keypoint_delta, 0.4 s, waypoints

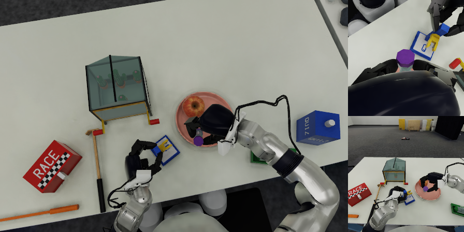R 68 629 134, -36 87 -33, -87 -19 45, 24, tips -19 68 130, -20 99 124, -47 35 52. L -53 668 103, 74 31 60, -63 -1 78, 19, tips 20 72 130, 16 93 128, 49 36 55. Camera 755, 0 95 30, 100 0 0

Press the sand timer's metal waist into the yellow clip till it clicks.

R479556535416429462466444452t500500500 L500500500511500486488499515t500500500m500500500
